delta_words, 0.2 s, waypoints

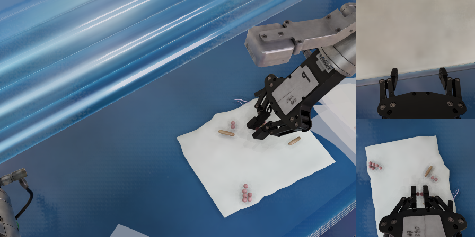R 113 537 377, -59 79 -19, -33 -1 95, 11. L -248 444 311, -44 26 86, 89 0 46, 70. Camera 563, 0 81 59, 100 0 0

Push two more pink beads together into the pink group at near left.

R left 7 near 23 tipaway 0 close 3
